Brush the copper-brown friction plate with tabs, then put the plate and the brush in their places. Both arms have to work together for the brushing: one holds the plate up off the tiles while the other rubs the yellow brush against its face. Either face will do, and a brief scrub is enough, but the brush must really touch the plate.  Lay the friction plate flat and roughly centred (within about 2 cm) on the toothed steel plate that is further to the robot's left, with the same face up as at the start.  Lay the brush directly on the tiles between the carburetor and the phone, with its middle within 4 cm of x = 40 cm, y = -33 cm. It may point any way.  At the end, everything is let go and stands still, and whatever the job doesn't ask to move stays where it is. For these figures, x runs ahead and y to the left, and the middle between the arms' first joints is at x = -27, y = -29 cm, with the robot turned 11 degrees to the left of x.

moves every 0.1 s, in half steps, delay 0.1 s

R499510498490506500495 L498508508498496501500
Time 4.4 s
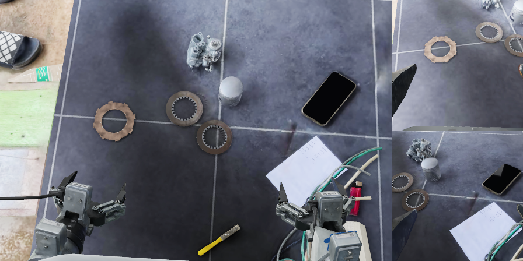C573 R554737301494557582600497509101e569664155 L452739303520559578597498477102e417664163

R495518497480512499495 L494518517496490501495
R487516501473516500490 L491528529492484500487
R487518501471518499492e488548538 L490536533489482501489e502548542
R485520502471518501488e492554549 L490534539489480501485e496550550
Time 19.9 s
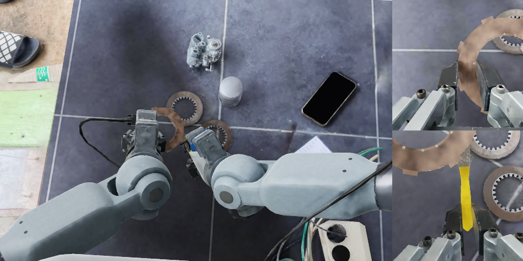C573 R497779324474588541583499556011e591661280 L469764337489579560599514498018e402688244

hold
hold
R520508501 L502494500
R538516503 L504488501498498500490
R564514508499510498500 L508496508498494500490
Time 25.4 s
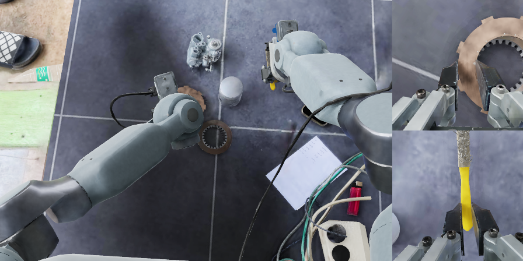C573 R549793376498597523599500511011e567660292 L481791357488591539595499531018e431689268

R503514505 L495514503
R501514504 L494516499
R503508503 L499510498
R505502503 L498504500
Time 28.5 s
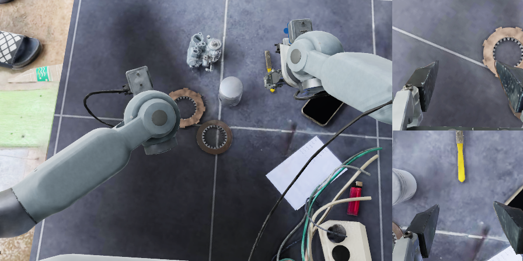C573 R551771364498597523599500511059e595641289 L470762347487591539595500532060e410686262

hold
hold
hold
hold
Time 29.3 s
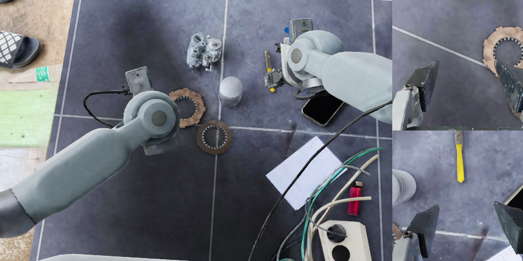C573 R552770364498597523599499511059e595641289 L470762347487591539595500532060e410686262

hold
hold
hold
hold
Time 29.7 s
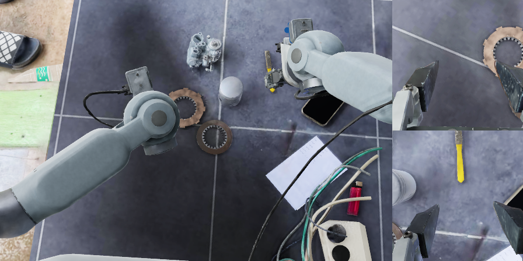C573 R552770364498597523599499511059e595641289 L470762347487591539595500532060e410686262

done
